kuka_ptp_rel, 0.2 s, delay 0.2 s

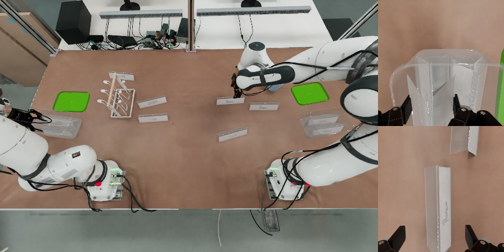R joints 16 16 11 -125 -3 141 116, 495 -267 105, -1 0 -100, -100 -6 1, 88. L joints 24 19 34 -126 -20 129 -11, 275 942 87, -3 -20 -98, 99 -13 0, 61. Camera -53 22 936, 35 1 -94, -1 -100 -1

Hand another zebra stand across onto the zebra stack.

R: PTP_REL {A1 0.00, A2 0.00, A3 0.00, A4 0.00, A5 0.00, A6 0.06, A7 0.00}
R: GRIP(88.8)
L: PTP_REL {A1 -0.01, A2 0.08, A3 0.03, A4 0.10, A5 -0.03, A6 -0.05, A7 0.02}
L: GRIP(20.7)
